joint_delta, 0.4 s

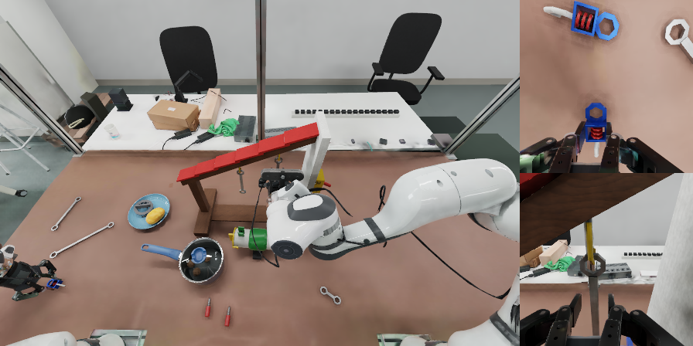R joints -18 46 86 -119 -122 94 112, 543 -62 350, 94 -1 -34, -2 -100 0, 36. L joints 18 12 35 -149 -25 143 -5, 228 818 40, -3 -24 -97, 99 -17 1, 28. Camera 69 1 930, 63 0 -78, 0 -100 0

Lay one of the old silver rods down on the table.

R500500500500500500500501 L481467519480538500462472
